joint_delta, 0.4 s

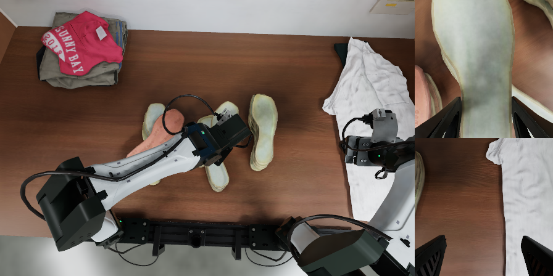R joints -46 76 64 -58 -20 -43, 243 -411 189, 46 2 -89, 2 -100 -1, 80. L joints -55 102 72 -46 -17 -16, 258 -28 115, 38 -4 -92, -55 -82 -19, 53. Camera 43 -25 810, 31 1 -95, 4 -100 0

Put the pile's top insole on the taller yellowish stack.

R500500500500500500501 L433766897400479240494
